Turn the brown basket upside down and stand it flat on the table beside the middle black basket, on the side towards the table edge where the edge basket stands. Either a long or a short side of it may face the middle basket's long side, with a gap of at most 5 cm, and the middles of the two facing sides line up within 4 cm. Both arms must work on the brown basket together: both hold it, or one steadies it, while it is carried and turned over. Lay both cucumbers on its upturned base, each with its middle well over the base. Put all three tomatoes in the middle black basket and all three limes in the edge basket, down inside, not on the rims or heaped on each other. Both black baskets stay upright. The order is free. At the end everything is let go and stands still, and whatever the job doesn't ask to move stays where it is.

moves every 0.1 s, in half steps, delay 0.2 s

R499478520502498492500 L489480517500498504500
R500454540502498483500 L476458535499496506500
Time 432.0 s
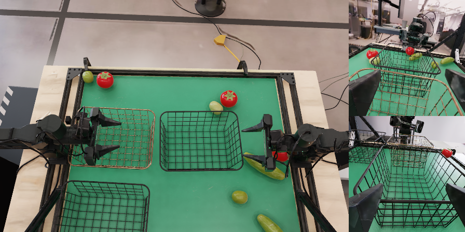C566 R561717326402519508506490599080 L460707330600505501502486401080

R500464578502492465500 L461476557498492517500
R500492605501488447500 L455506569498486528500
R501510612500486440500 L448526579498482537492
R501514603500488440500 L445530584498480541492
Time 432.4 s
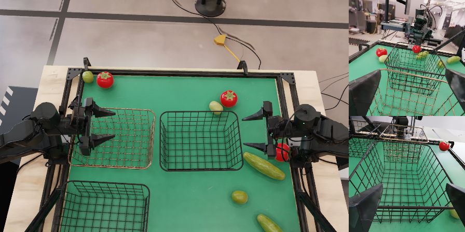C566 R561711337407536505502490599080 L455702339599513507509485401080

R502522597500488440500 L443538590497476547491
R502522597500488440500 L441542593497472552495
R502524595500488440500 L440542591497472552500
R502528597500490440500 L441542589496472554500
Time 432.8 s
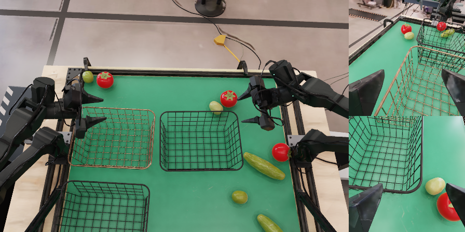C566 R561715360434575496487494599080 L442710358586546523530491405068

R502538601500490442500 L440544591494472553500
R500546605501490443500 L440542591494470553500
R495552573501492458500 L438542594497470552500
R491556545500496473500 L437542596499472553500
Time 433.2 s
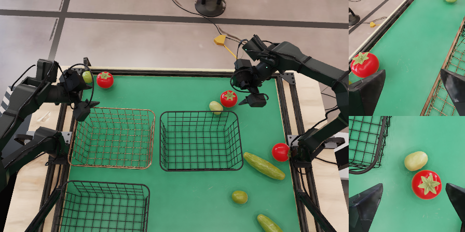C566 R561721377465593492479501598080 L431718374561572533548500412068

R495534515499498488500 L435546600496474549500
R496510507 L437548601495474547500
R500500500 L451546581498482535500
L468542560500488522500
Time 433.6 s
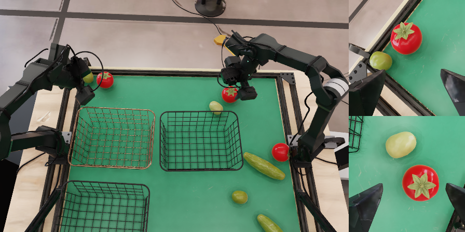C566 R560730385482598491476505597080 L418728393526589539560517422068

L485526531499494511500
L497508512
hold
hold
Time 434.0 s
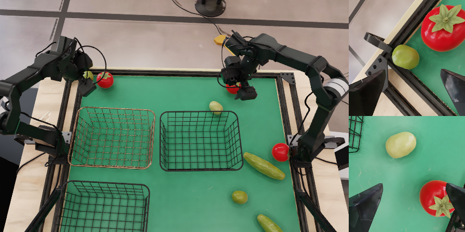C566 R560730385482598491476505597080 L411735403509591540563526426068

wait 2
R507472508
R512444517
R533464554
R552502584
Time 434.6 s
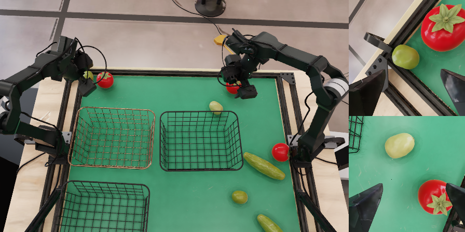C566 R561726386481598491476504597080 L412735403509591540563526426068

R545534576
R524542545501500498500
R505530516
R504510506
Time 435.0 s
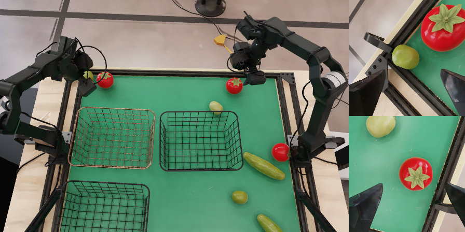C566 R569728400481598490476505597080 L412735403509591540563526426068

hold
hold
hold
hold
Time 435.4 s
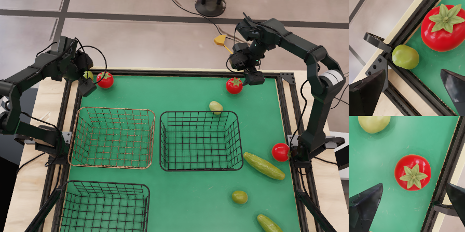C566 R569729400482598490476505597080 L412735403509591540563526426068

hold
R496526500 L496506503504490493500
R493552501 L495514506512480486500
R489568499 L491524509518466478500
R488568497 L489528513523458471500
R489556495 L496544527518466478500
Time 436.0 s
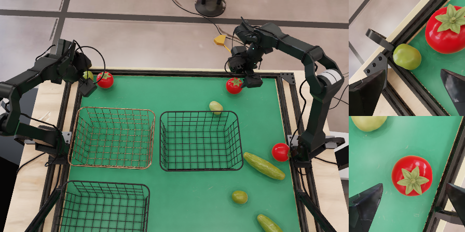C566 R568736400482598491476505597080 L411737404511589545571525434068

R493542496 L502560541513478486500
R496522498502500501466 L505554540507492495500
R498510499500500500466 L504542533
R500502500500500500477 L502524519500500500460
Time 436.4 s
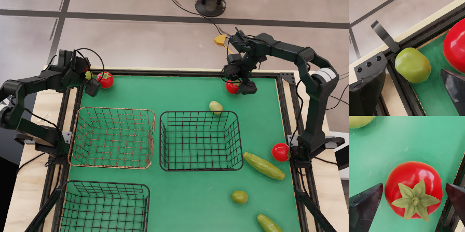C566 R567746399482598491476505597074 L410746410511581557586521453068

R499500502500500500480 L503508508500500500460
R500502500500500500481 L502502501500500500469
R500500500500500500481 L501500503500500500477
L501500503500502500477
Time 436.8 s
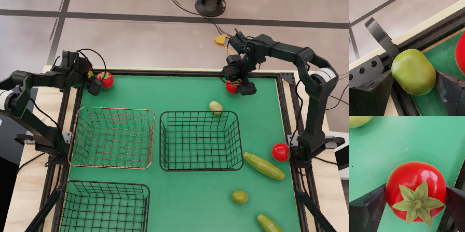C566 R566746399482598491475504597065 L411751413511581557586520454048

L500500500500500500477
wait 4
R499462497 L499464497
R499426497 L500426496
R487386485503496504490 L509384487499502502490
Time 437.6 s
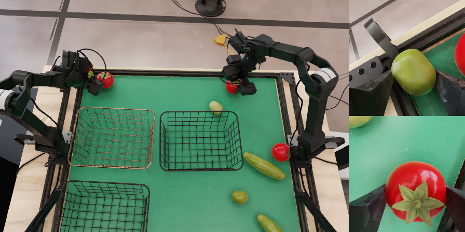C566 R566746399482598491475504597064 L411750413512581557586520453048

R478368472506492505490 L515366474495504502490
R456372445509488509490 L527372444489504504490
R440390428509486509490 L540386424489504504490
R419418411510482512490 L551414400487506505490
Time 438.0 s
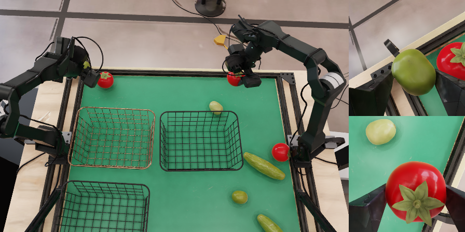C566 R563724395480598493472501596064 L413728409512583554585520451048

R413438401510482512490 L560436387485506504490
R404462395510480512490 L564464378484506505490
R403478394510480512490 L568478375484506505490
R400492395512482512490 L567492372483506507490
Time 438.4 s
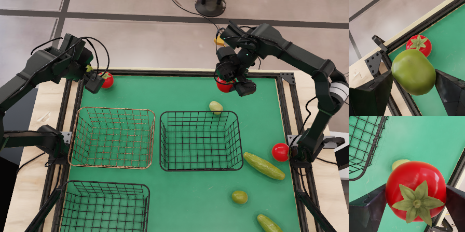C566 R547709378474597496460493592064 L424712389510588546582518446048

R402504392512482512490 L563496371483506507490
R403520394512480512490 L557500365481508506490
R404534397510482512490 L551500365479508506490
R413560410511484510490 L539500361479508507490
